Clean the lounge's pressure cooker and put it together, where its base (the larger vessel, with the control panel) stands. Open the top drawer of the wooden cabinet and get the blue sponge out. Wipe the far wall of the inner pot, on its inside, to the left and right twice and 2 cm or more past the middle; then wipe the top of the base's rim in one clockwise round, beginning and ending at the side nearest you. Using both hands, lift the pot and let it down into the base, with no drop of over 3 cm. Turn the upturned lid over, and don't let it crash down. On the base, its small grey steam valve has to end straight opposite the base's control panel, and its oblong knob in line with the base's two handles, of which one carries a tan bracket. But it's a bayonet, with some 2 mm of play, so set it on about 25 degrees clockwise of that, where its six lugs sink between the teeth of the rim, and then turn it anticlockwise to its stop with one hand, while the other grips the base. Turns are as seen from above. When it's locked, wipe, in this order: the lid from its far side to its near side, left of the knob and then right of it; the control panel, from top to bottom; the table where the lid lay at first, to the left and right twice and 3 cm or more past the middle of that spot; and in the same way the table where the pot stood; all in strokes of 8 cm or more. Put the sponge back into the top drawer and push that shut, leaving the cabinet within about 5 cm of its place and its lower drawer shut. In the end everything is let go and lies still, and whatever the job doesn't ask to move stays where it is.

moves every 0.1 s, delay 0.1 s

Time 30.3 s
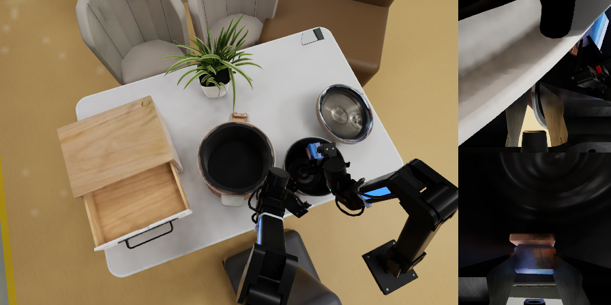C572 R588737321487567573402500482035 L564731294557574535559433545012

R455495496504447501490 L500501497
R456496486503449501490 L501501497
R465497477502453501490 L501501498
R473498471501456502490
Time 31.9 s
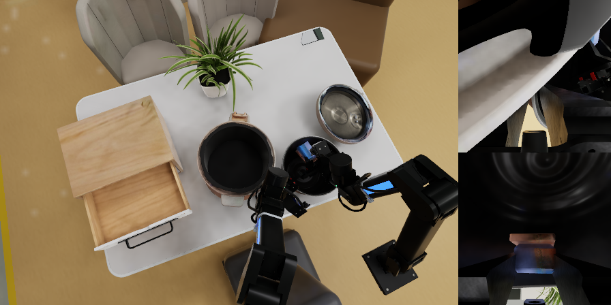C572 R583737322473567569407500464035 L563732294557574535560433545011

R532497494502544500490
R526498493502534500490
R517499496502520499490
R512499499502511499490
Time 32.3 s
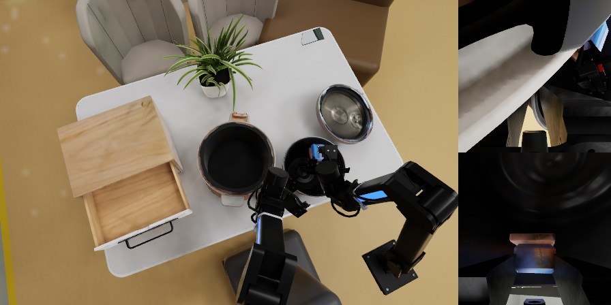C572 R591737319507566575400500509035 L563732294557574535560433544011

R497499509501484499490
R484499516501462499490
R468497514502448500490
R459495509504445500490
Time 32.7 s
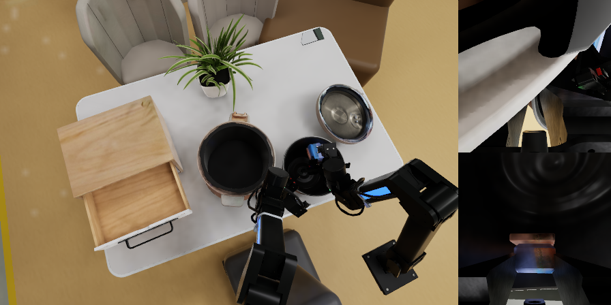C572 R588738321487568572401499484035 L563732294557574535559433546011

R454494498505446501490
R455496487504449501490
R463496477503453501490
R471497470502456502490
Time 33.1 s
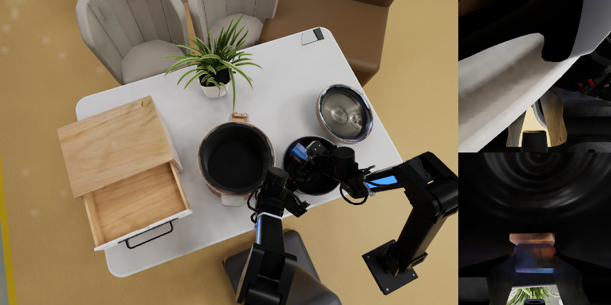C572 R575738320446567551430499428035 L563732294557574535559434546011

R482497473501467503490
R491497478500476503490
R495497487500486502490
R498497493500493502490
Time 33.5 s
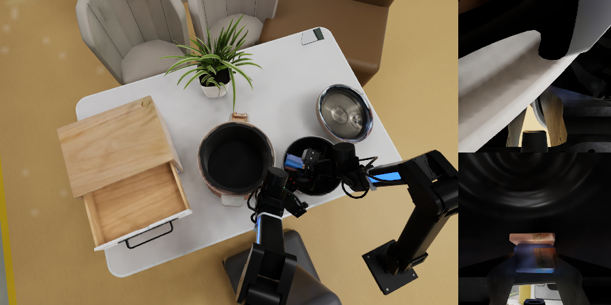C572 R569737312431566529461499408035 L563732294557574535560433545011

R502498511500513502490
R506498526500529502490
R518498533500542501490
R529498533501547502490
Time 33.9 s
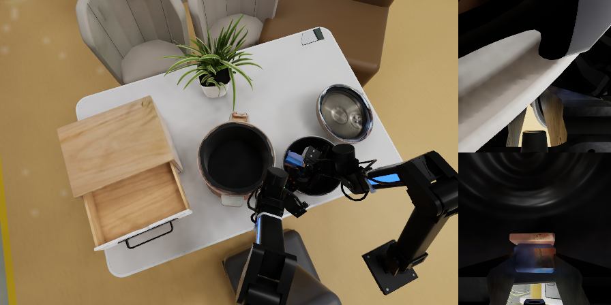C572 R571737316438566541444499417035 L563732294557574535560433545011

R539497527502551502490
R543497519502554501490
R543497508502554501490
R542496500503555501490
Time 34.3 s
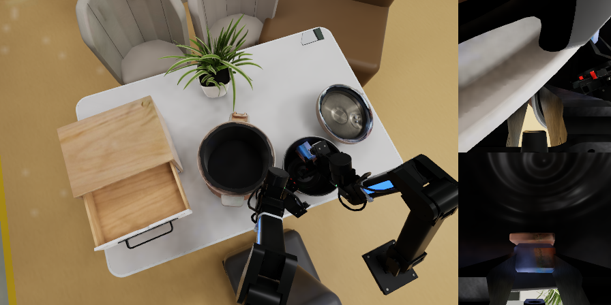C572 R583738322473567569407500463035 L563732294557574535560433544011

R534495496503545500490
R528496495503535499490
R518497498502521499490 L498499500
R513499499502511499490 L498500500
